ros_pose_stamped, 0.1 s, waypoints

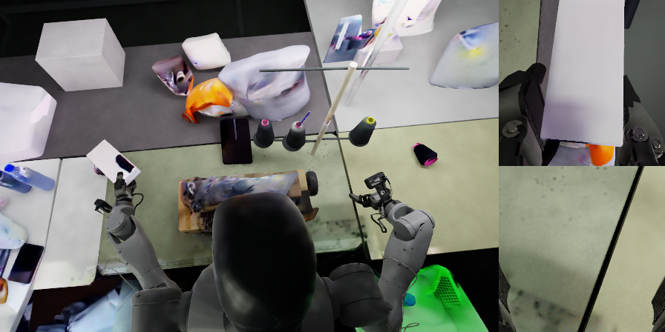R 356 -453 205, 76 29 -59, 36 -93 0, 121. L 514 504 154, 92 18 -35, 30 24 92, 49. Camera 46 8 1277, 38 -3 -92, -10 -100 -1
right_pose: {position: {x: 0.3556, y: -0.4530, z: 0.2054}, orientation: {x: -0.875, y: -0.163, z: -0.448, w: 0.084}}
right_gripper: {position: 0.1206}
left_pose: {position: {x: 0.5138, y: 0.5044, z: 0.1537}, orientation: {x: 0.462, y: 0.680, z: 0.406, w: 0.400}}
left_gripper: {position: 0.0491}

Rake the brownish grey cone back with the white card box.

left_pose: {position: {x: 0.4819, y: 0.4962, z: 0.1536}, orientation: {x: 0.460, y: 0.660, z: 0.423, w: 0.416}}
left_gripper: {position: 0.0071}
